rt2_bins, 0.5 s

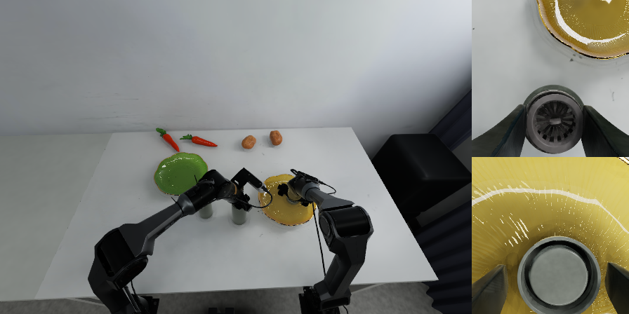R 377 -296 23, 29 -18 -94, -52 -86 1, 77. L 299 -54 178, 28 -32 -90, -76 -65 -1, 41. Camera -69 -17 854, 64 -3 -77, -5 -100 0

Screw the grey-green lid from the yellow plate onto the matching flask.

0 128 127 128 127 128 127 205 128 128 127 129 128 127 118
